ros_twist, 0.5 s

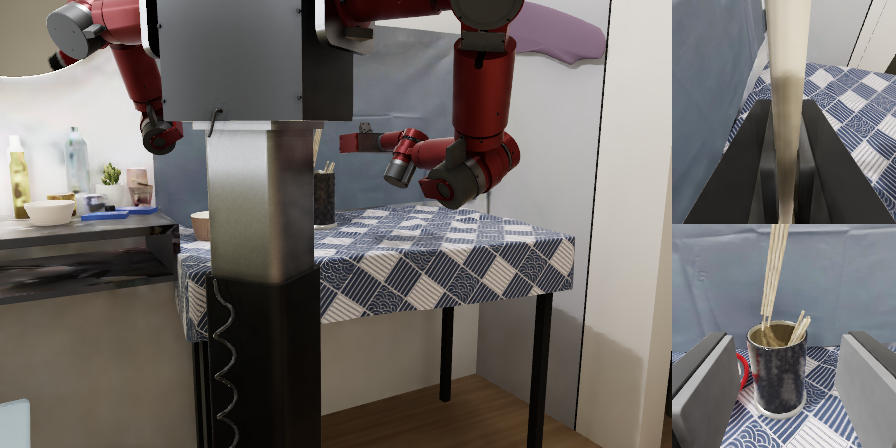R 477 37 245, 58 81 -9, 81 -58 -2, 45. L 598 188 341, 78 -43 -45, -48 -88 0, 5. Camera -817 -560 295, 88 44 -18, 45 -89 0

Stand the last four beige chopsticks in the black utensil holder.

right_twist: {linear: {x: 0.000, y: 0.000, z: 0.000}, angular: {x: 0.00, y: 0.00, z: 0.00}}
right_gripper: {position: 0.043}
left_twist: {linear: {x: -0.001, y: 0.001, z: -0.052}, angular: {x: 0.00, y: 0.00, z: 0.00}}
left_gripper: {position: 0.000}
